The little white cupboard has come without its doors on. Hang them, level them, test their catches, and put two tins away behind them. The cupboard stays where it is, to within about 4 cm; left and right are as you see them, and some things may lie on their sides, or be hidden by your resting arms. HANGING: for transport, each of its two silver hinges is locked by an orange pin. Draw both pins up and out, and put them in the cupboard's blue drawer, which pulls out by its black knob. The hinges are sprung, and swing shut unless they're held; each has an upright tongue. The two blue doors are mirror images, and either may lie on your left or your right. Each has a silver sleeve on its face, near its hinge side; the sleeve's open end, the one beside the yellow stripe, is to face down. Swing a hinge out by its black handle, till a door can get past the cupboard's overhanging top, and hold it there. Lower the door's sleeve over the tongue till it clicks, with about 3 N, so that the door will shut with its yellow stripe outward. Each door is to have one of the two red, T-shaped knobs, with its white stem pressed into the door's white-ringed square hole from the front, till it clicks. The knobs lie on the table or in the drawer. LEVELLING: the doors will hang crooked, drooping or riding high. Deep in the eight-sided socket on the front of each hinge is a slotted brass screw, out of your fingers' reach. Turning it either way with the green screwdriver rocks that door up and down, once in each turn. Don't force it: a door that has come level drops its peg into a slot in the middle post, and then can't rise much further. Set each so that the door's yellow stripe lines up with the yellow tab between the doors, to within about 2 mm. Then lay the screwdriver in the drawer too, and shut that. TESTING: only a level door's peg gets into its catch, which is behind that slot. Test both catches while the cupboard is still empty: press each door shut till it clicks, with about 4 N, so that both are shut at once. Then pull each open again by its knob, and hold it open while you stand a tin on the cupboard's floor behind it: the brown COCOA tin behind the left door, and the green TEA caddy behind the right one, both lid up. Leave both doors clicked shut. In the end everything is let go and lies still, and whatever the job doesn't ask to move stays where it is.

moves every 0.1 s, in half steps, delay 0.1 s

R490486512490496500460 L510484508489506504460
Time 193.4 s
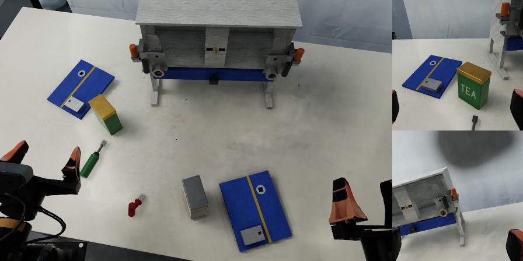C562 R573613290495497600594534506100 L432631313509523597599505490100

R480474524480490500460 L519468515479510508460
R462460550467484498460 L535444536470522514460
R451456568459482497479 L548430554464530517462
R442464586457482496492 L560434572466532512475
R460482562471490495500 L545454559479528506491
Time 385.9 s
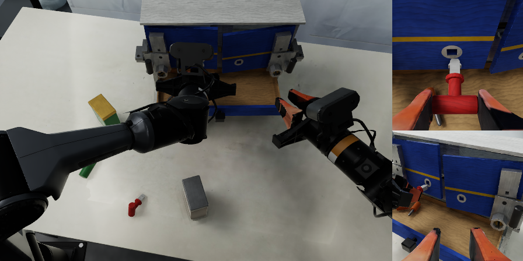C562 R547617334452524585587500549029 L506633358511559580599495490039

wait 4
L499498504
L497494507
L497494507
L501496504
L502496502
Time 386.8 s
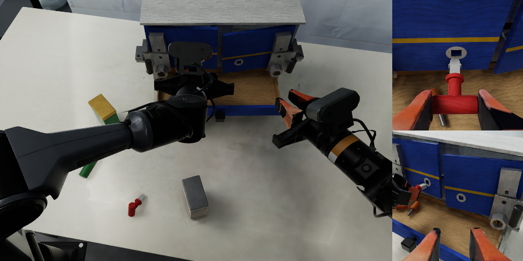C562 R547617334453525585587500549029 L505633359511559580599496490039

L504496501
L504498501
L504498501
L504498501
L504498501
L504498501
L504498499
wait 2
L503500504
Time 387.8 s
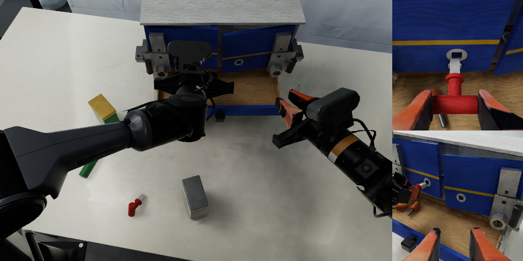C562 R547617334453525585587500549029 L505632359511559580599495490039

L505498505
L504500509
L502504512
L501508508
L501510504
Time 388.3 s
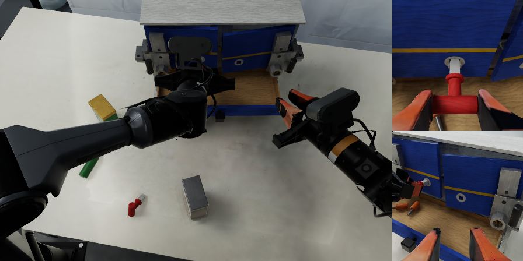C562 R547618334453525585587500549029 L506631360511559580599494490039

L500508502
L500508502
L500508502
L500508500
L500506500
L500506500
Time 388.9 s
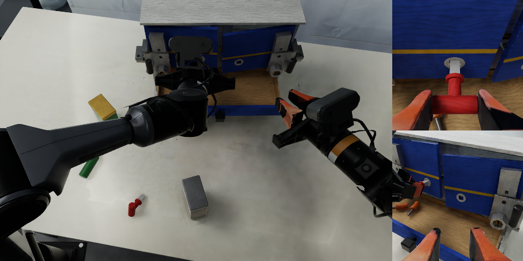C562 R547618334453525585587500549029 L506631361511559580599495490039

L500504500
L500504498
L500504498
L500504500
L500504500
L500504498
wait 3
L499506496
L499506494
L499508492
L496510491
L497510494
L498508498
L498508500
L496508503
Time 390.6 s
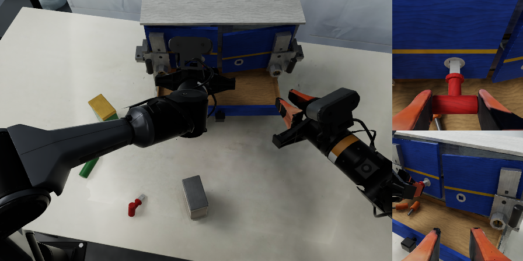C562 R547618334453525585587500549029 L506632361511558581599495490039

L498508502
L500508500
L500508500
L500508500
L500508500
L500506500
L500506500
L500506500
L500506500
L500506500
L500506500
L500504500
L500504500
L500504500
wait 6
L499504496
L499506494
L499508492
L498510490
L499508492
L499508496
L500508498
L500508500
L500508500
L500508500
L500508500
L500508498
L500508498
L500508498
L500508498
L500508498
L500508498
L500508498
L500508498
L500508498
L500508498
L499504504504498499490
L498500511510498498490
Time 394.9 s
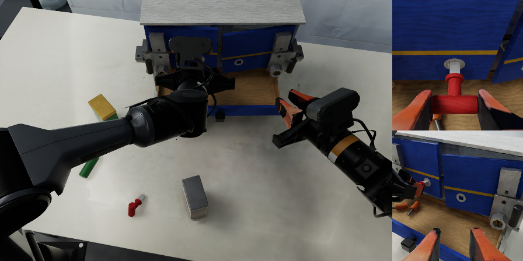C562 R547618334453525585587500549029 L506632361511558581599495490039

L497498515512498498490
L497496515509500496490
L496494511508500497490
L496494513
L495492515
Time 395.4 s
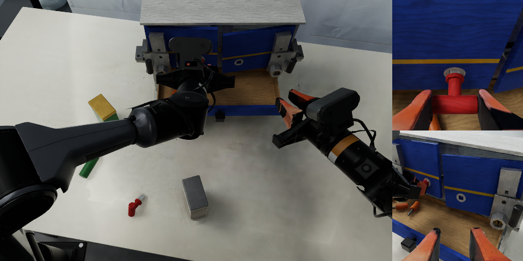C562 R547618334453525585587500549029 L506632364512553584599494489039

L495492515
L494492511
L496492511
L494492511
L494492511
L496492511
L496492511
L494492511
L494492511
L496492511
L494492511
L494492511
L494492511
L494492511
L494490513
L493490518
L493490516
L493490516
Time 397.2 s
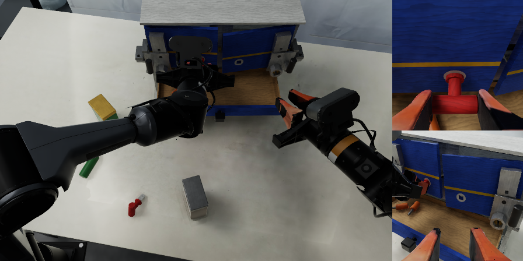C562 R547618334453525585587500549029 L506632365512553584599495489039

L493490516
L493490516
L493490516
L493490516
L493490516
L493490516
L493490516
L493490516
L493490516
L493490516
L493490516
L497494509502496498514
L500498502502496498511
L498496502502498500515
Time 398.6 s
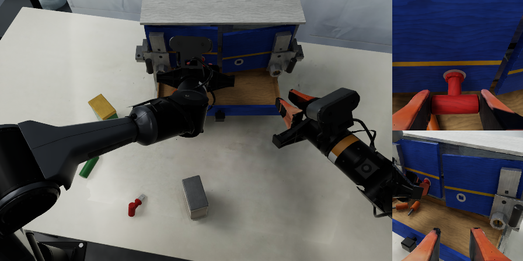C562 R547618334453525585587500549029 L506636365512555583599496489049

L500472498505498495508
L500460500509498492500
L500458500509496492500
L498458500509496492500
L498456500509498494500
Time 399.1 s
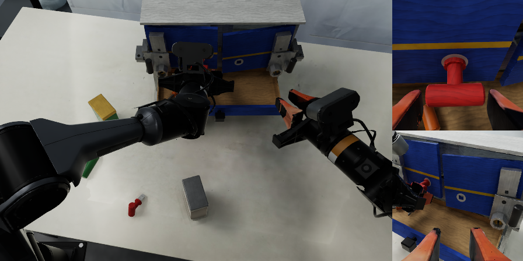C562 R547618334453525585587500549029 L506638365511556582599496489057

L495448483507498495500
L491444461506498497500
L485454430498502500475
L479468404489504504475
L460508391470514512487
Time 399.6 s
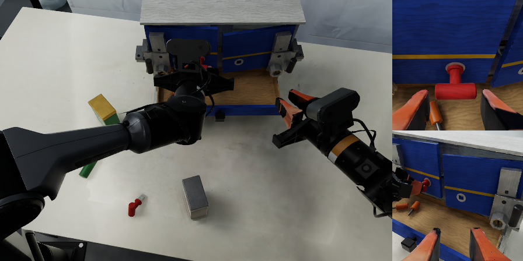C562 R547618334453525585587500549029 L505628357513554583599494488034

L447544386454520516500
L438570383442528519500
L440578383438530519500
L440578383436532518500
L442576382438532517500
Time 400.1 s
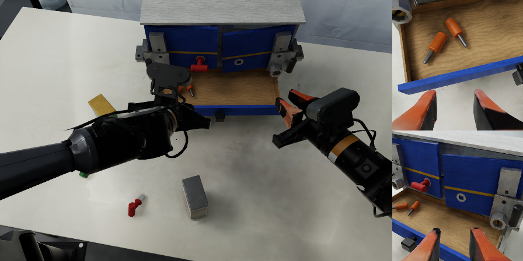C562 R547618334453525585587500549029 L492640333515582555596500473032

L440576381436532518500
L438574381436530518500
L441568387440528515500
L446562394446528514500
L460548416457522510500
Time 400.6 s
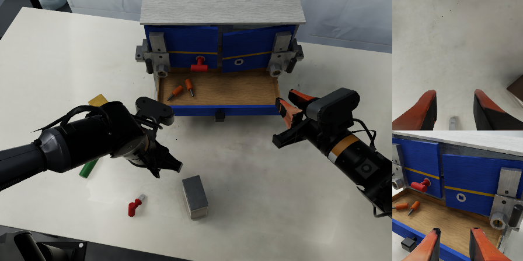C562 R547618334453525585587500549029 L478654311509599513589498454032

L470536434465518508500
L482524455476510504500
L488518466482506503500
L494512479488502502500
L497508486492502499500
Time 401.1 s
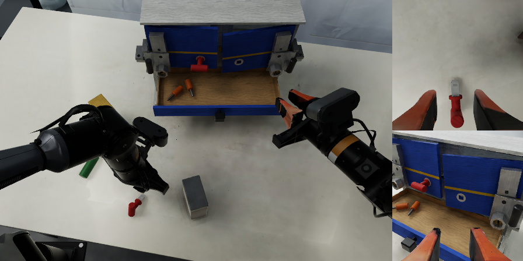C562 R547618334453525585587500549029 L473658302506600498585494448032

L500506490494500499500
L501506492
L501504492
L501504492
L501504494
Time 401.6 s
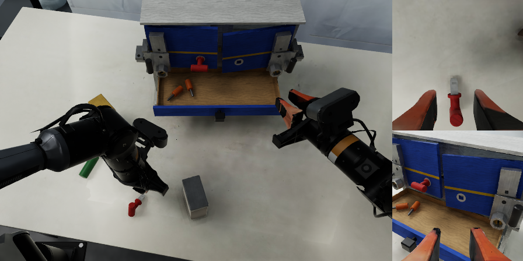C562 R547618334453525585587500549029 L473659302506600496585493448032

L499502496
hold
hold
hold
L497526496493500507500
L497550492488498512500
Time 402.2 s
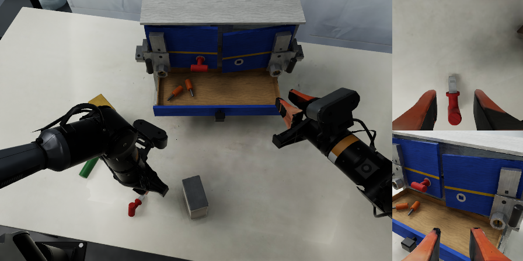C562 R547618334453525585587500549029 L473660301505600494585492448032

L497562492486498515500
L499562492488498512500
L502552498492498510500
L504542499495498507500
L506528501
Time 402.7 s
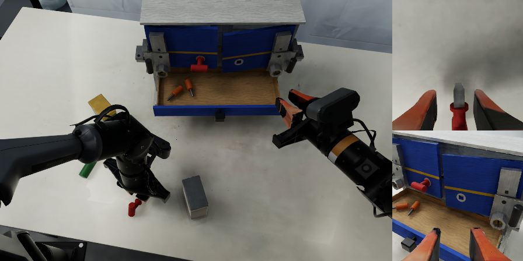C562 R547618334453525585587500549029 L471672299495598483586496449032

L509516503500500502500
L509508503
L507504503
L509502503502500500468
L509502503502500500468
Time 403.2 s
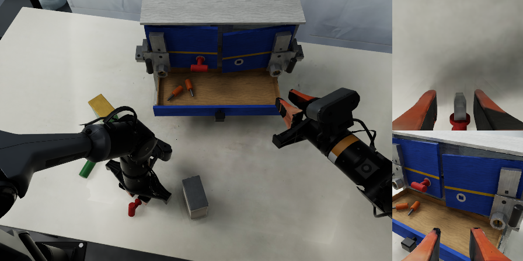C562 R547618334453525585587500549029 L471674299493598482586497450017

L509502503502500500483
L509502504504500497491
L507502505504500497491
L505500503502500500491
L505484503507500493491
L505466503512500486491
